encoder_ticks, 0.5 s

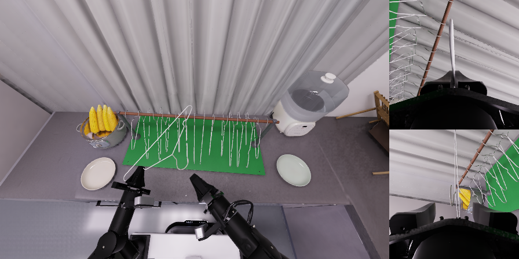R joints 62 70 -91 -32 42 -74, 236 -17 428, 76 63 -16, 3 -28 -96, 59. L joints -37 52 -50 85 27 -16, 293 202 346, 98 -17 5, 2 39 92, 2. Camera 150 -9 865, 53 0 -85, 0 -100 0
2749,2844,1013,1681,2524,1211,59,1624,2634,1479,3011,2356,1867,2

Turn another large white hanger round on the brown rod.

2761,2838,1018,1663,2550,1227,60,1545,2525,1542,2829,2641,1770,0
